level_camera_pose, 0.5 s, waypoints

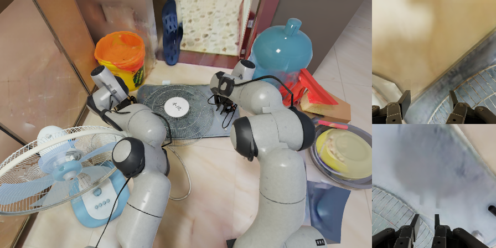R 189 1030 707, -20 98 -3, 71 13 -69, 26. L -299 1042 683, 22 97 0, 65 -15 75, 61. Camera 1080, 0 86 52, 100 0 0
R547758427480598497571513431026 L425760421522597500565485575061

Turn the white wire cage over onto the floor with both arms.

R546763430480598499572514432026 L425765422519598501566487574060
